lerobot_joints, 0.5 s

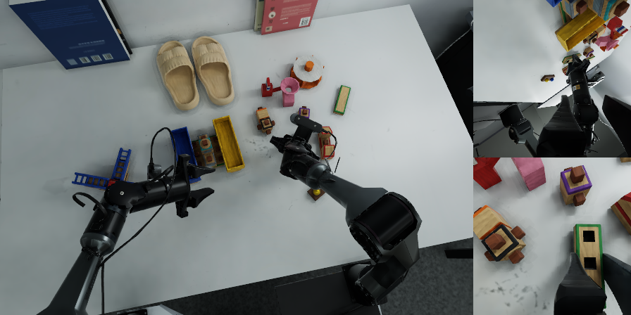R joints 24 111 -60 -50 36 102, 394 -223 24, 41 -29 -86, -60 -80 -2, 31. L joints -18 89 -58 -64 49 -41, 300 42 180, 18 -78 -60, 80 -24 55, 47. Camera 118 13 930, 29 -6 -96, -19 -98 0
{"right_j1.pos": 24.3, "right_j2.pos": 111.1, "right_j3.pos": -60.4, "right_j4.pos": -49.8, "right_j5.pos": 35.9, "right_j6.pos": 101.7, "right_grip.pos": 31, "left_j1.pos": -18.1, "left_j2.pos": 89.3, "left_j3.pos": -58.4, "left_j4.pos": -63.5, "left_j5.pos": 48.7, "left_j6.pos": -41.1, "left_grip.pos": 47}

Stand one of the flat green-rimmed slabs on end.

{"right_j1.pos": 25.1, "right_j2.pos": 111.7, "right_j3.pos": -59.3, "right_j4.pos": -51.3, "right_j5.pos": 34.7, "right_j6.pos": 102.6, "right_grip.pos": 17, "left_j1.pos": -18.1, "left_j2.pos": 89.3, "left_j3.pos": -58.4, "left_j4.pos": -63.5, "left_j5.pos": 48.7, "left_j6.pos": -41.1, "left_grip.pos": 47}
